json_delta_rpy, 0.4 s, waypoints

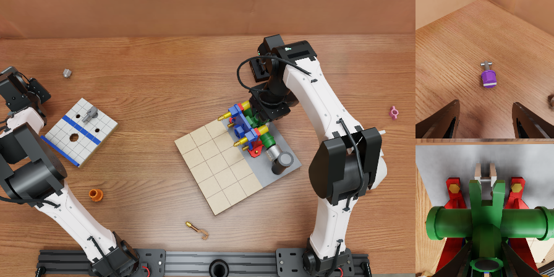R 374 -109 135, -12 18 -98, -88 -48 2, 26. L 504 592 66, 68 44 -59, 61 -78 12, 49. Camera 25 33 888, 36 0 -93, 0 -100 0

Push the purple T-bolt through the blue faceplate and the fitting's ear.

{"right": {"position": {"x": 0.0, "y": 0.2, "z": 0.0}, "grip": 0.00}, "left": {"position": {"x": 33.2, "y": 7.9, "z": -41.1}, "rotation": {"roll": 8.7, "pitch": -5.1, "yaw": 8.6}}}
